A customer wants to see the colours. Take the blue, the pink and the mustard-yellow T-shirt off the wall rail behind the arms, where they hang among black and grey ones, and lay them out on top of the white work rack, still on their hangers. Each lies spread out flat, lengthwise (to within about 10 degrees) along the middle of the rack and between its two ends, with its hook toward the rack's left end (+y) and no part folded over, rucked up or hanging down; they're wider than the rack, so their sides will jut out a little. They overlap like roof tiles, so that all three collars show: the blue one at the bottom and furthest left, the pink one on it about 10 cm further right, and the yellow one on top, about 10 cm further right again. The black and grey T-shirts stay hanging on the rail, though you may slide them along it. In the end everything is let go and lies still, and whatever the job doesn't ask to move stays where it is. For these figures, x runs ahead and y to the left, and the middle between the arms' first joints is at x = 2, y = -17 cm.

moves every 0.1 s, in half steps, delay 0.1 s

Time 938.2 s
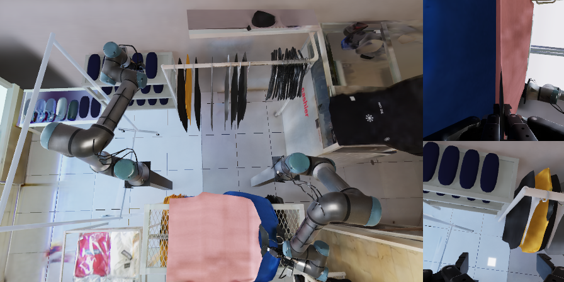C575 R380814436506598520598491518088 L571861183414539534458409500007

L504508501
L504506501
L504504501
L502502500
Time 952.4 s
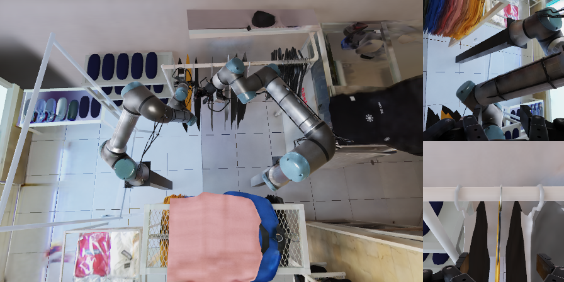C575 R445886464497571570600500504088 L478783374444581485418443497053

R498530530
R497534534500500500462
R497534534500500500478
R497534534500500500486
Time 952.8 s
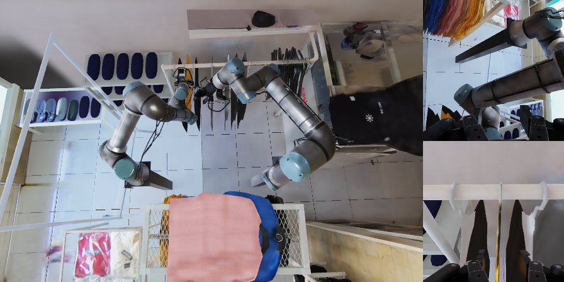C575 R445889467497571570600500504048 L478783374444581485418443497053

R496530530500500500486
R496528530
R496528528
R497526526
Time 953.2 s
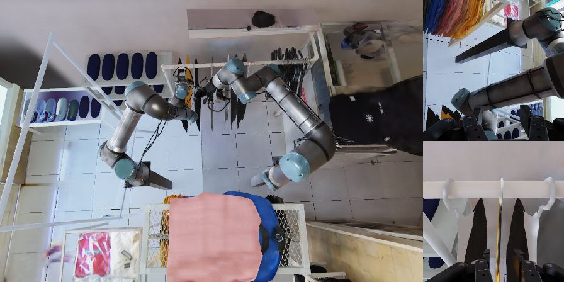C575 R445893471497571570600500504034 L478783374444581485418443497053

R497524524
R497522522
R497520522
R498518520
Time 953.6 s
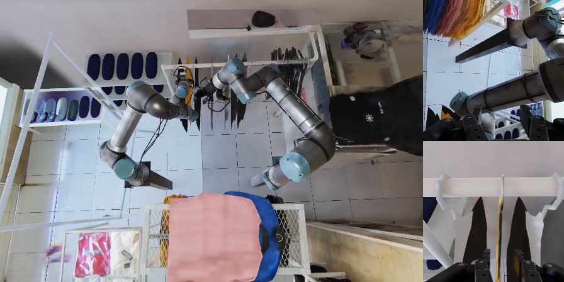C575 R445896474497571570600500504034 L478783374444581485418443497053

R496516518
R497516516
R497514514
R497512514
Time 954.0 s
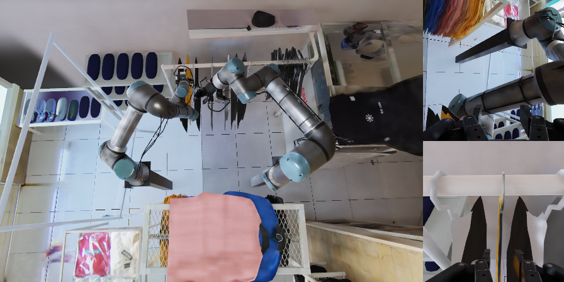C575 R445898476497571570600500504034 L478783374444581485418443497053

R497512512
R497510512
R496510509
R496508507
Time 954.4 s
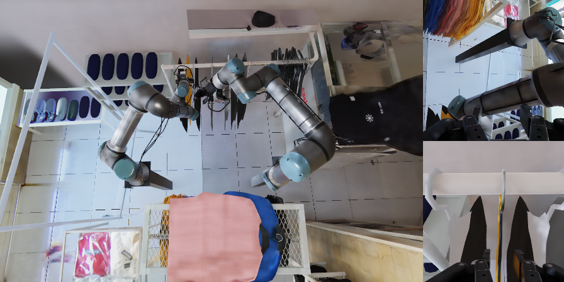C575 R445899477497571570600500504034 L478783374444581485418443497053

R496508507
R496506507
R496506507
R496506507
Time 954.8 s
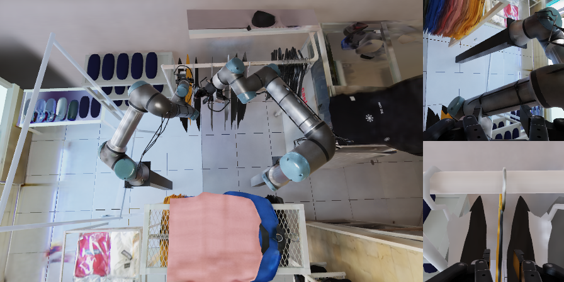C575 R445900478497571570600500504034 L478783374444581485418443497053

R499506506
R499506506
R499506506
R497506505
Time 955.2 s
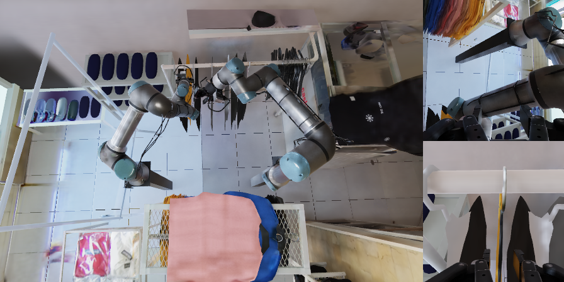C575 R445901479497571570600500504034 L478783374444581485418443497053

R496508507
R496508507
R497506505500500500467
R497504503500500500467
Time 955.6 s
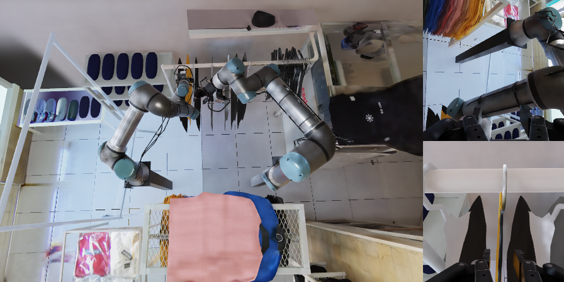C575 R445902480497571570600500504034 L478783374444581485418443497053

R498502502500500500467
hold
R498500502500500500483
R498500502500500500493
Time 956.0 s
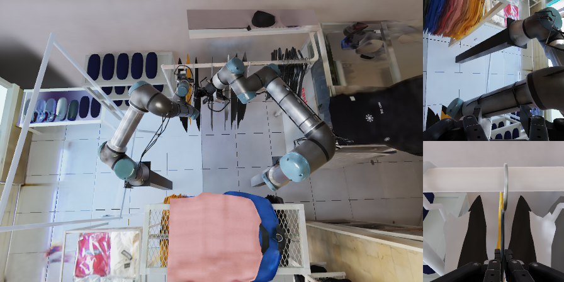C575 R445902480497571570600500504007 L478783374444581485418443497053

R498500502500500500493
R498500502500500500493
hold
hold
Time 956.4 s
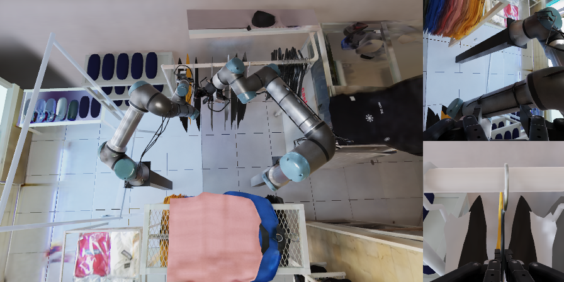C575 R444902480497571570600500504007 L478783374444581485418443497053

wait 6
R500484498
R501468496
R500450490498500500493
R502434482496500499493
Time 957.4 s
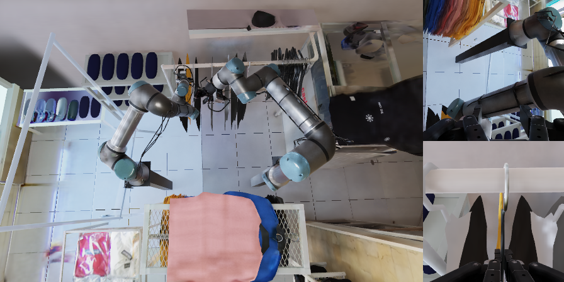C575 R444902480497571570600500504007 L478783374444581485418443497053

R503436468494500499493
R506440454490502498493
R505450450490502500493
R505460448490502500493
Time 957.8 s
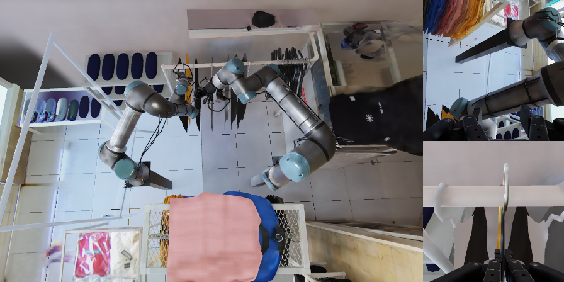C575 R444894477497573569600500504007 L478783374444581485418443497053

R505466450492500500493
R504470452492500500493
R504472454492500498493
R503474456492500498493
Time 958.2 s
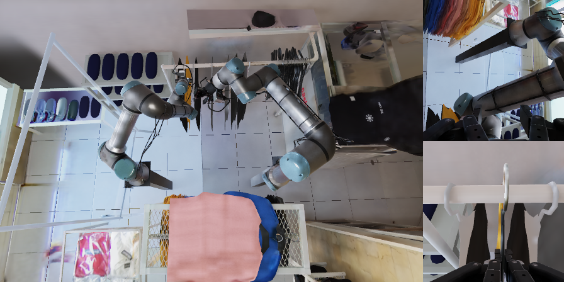C575 R444890471497575566600500504007 L478783374444581485418443497053

R503474456494500499493
R503472456494500499493
R503472456
R503472456494500499493
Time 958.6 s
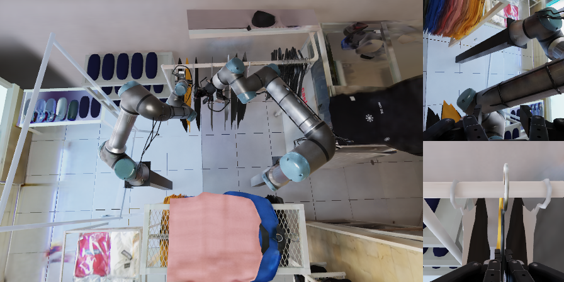C575 R445888466497577564600500504007 L478783374444581485418443497053

R504472454
R504472454494500499493
R505474456
R505454428494500501493
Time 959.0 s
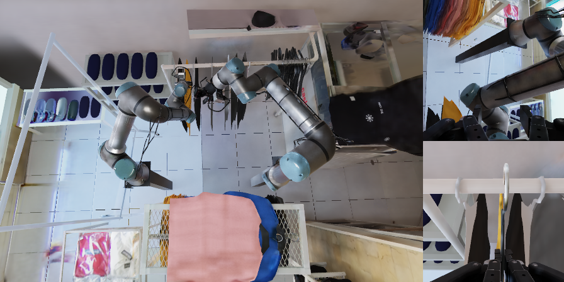C575 R445885460497579562600500504007 L478783374444581485418443497053

R507436399
R507416371
R507404352496500501493
R505424382
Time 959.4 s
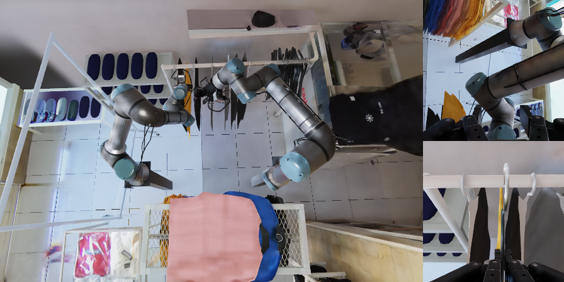C575 R446879452497580560600500504007 L478783374444581485418443497053

R504420378
R503416374
R503406362502500498493
R503398351
